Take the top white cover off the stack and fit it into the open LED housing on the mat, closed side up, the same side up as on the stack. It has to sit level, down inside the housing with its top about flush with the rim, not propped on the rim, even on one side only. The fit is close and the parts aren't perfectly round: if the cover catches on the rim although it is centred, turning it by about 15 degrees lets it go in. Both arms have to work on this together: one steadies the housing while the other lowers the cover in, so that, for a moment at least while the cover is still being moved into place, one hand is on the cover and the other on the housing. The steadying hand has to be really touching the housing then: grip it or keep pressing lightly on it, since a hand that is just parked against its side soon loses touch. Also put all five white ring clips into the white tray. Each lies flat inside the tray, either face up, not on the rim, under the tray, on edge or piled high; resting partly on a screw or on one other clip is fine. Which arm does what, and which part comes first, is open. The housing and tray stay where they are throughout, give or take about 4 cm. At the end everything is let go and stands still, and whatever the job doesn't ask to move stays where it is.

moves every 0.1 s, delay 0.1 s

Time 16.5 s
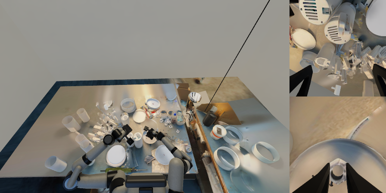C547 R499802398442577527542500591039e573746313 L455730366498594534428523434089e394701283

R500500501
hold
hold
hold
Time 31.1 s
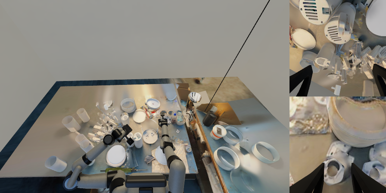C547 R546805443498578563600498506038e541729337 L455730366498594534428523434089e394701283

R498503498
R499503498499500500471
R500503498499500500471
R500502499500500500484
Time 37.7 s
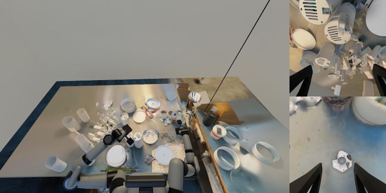C547 R586799408491587549599501516046e582747305 L455730366498594534428523434089e394701283

R501502500500500500492
R502504501500500500492
R502506501
R501506501
R500506502
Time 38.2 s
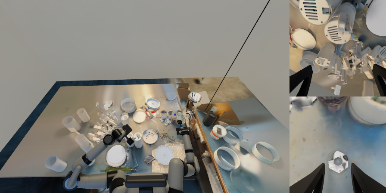C547 R588800409492586550599500515038e582747305 L455730366498594534428523434089e394701283

R499506502
R497505501
R496505500
R496506500
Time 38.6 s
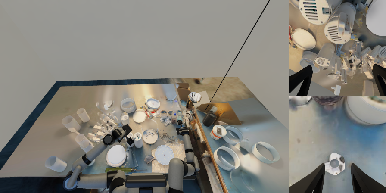C547 R589801410493586550599499515038e581747306 L455730366498594534428523434089e394701283

R495508499
R495509499
R496509499
R496509498
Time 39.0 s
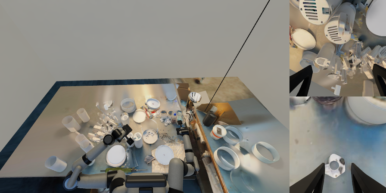C547 R589803410493586550599499515038e581747306 L455730366498594534428523434089e394701283

R495508498
R496508498
R496507498
R496507498
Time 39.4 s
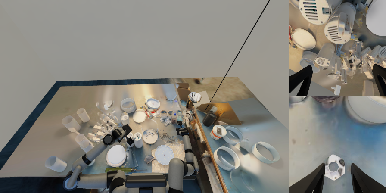C547 R589805410493586550599499515038e581747306 L455730366498594534428523434089e394701283

R495507499
R495508498
R495508498
R495509498
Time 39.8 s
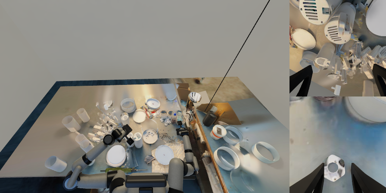C547 R589806410493586551599499515038e580748306 L455730366498594534428523434089e394701283

R495509497
R500500500500500500500
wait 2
R499502499
R498502499500500500471
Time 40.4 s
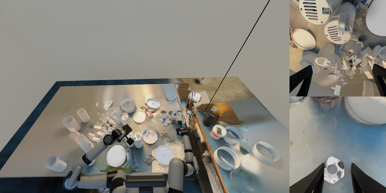C547 R589806411493586551599499515038e580747306 L455730366498594534428523434089e394701283

R499501498499500500471
R499501499499500500484
R499501499500500500492
R500500499500500500492
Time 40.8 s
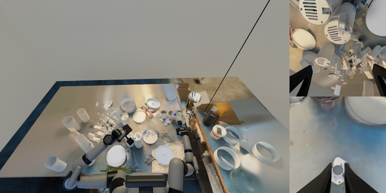C547 R589806411493586551599499515018e580748306 L455730366498594534428523434089e394701283

R500501499500500500492
R500502499
hold
R496495498500499500490
R491489496
R479481492499493500490
R471474490499488499490
R458476486499480499490
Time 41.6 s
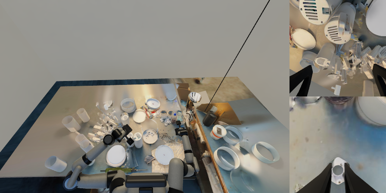C547 R582799408490586550597498523018e583747304 L455730366498594534428523434089e394701283

R449480483498475499490
R449489479497471499490
R452490481497470498490
R454489485499470498490
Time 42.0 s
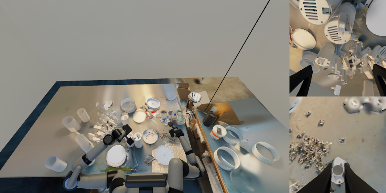C547 R562796400475588540584500554018e589741301 L455730366498594534428523434089e394701283

R453487488500470498490
R454492487499469497490
R452495486499469497490
R452498487500470498490
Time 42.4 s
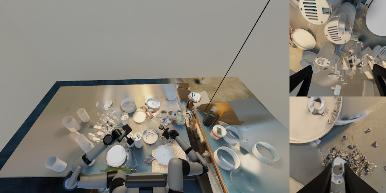C547 R538794392461590521547500588018e592731306 L455730366498594534428523434089e394701283

R452502488500472499490
R453508488499477499490
R456511489499481499490
R468512494500488500490
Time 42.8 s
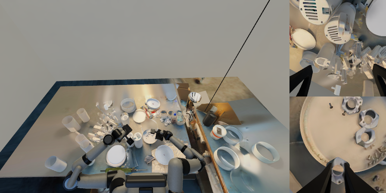C547 R520799385459591506515500599018e588730311 L455730366498594534428523434089e394701283

R478512496500493501490
R489509498
R494507498
R497503500500500500525
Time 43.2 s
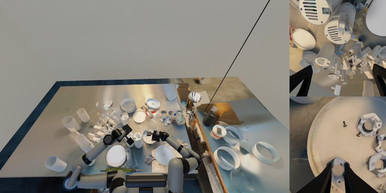C547 R515802385458591504509500600018e585732313 L455730366498594534428523434089e394701283

R499502499500500500525
R499500499500499500519
hold
hold
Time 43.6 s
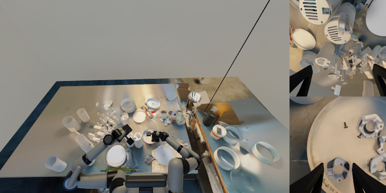C547 R514802384458591504509500600042e584732313 L455730366498594534428523434089e394701283

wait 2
R502495503501503500500
R505491506501506501500
R512485515503514502500
R519481522504520503500
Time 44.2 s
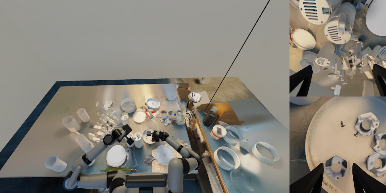C547 R516799388457590510518498598042e585733312 L455730366498594534428523434089e394701283

R526485527505526504500
R528490530505530505500
R529496532505531506500
R524497532505530507500
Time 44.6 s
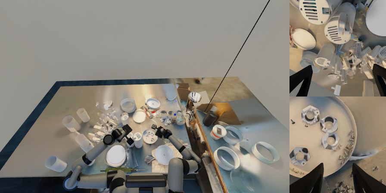C547 R529793402462586535556491582042e583739310 L455730366498594534428523434089e394701283

R525500533505531507500
R526502535505531507500
R526506534505531508500
R525505535505530508500
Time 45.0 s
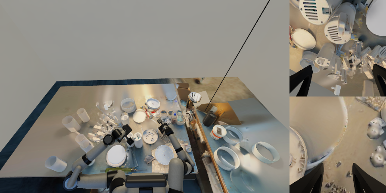C547 R542792418476578558587491549042e571750310 L455730366498594534428523434089e394701283

R525506535506530507500
R526506536506531507500
R521508533505527507500
R517509530505523506500
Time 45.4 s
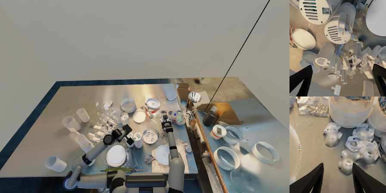C547 R554797431497573568600497507042e555754316 L455730366498594534428523434089e394701283

R511501524505516503500
R506499517503510502500
R502499509501505502500
R502498503
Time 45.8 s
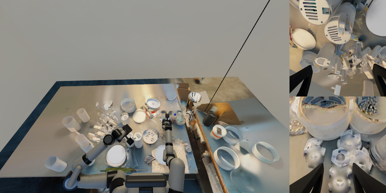C547 R557799438506570571600501491042e547751322 L455730366498594534428523434089e394701283

R501497501
R501497501
R501498501
R501498501
R501498501
R501498501
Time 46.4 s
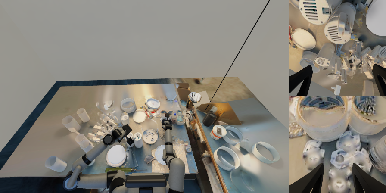C547 R558798438507570571599501490042e546750322 L455730366498594534428523434089e394701283

hold
hold
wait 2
R500502501
R501503503
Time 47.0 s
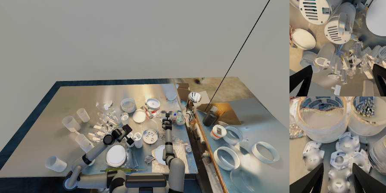C547 R558798438507570571599501490042e546750323 L455730366498594534428523434089e394701283

R501505504
R501504504
R500504504
R501504504
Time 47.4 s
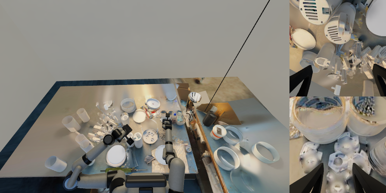C547 R559800440508570571599500489042e546748324 L455730366498594534428523434089e394701283

R500504504
R499504505
R499504505
R499504505
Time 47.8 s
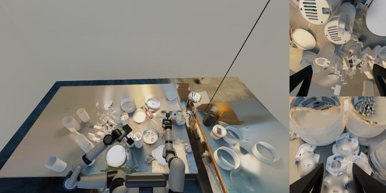C547 R559802441508570571599500489042e546746326 L455730366498594534428523434089e394701283

R499502503
R498502502e495500501
R498505501
R496507500
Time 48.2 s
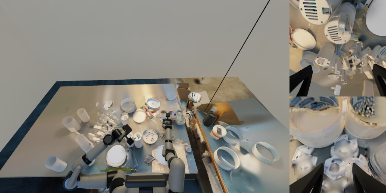C547 R560802442509570571599500488042e545744328 L455730366498594534428523434089e394701283

R496508500
R499507500
R499506501
R498505501
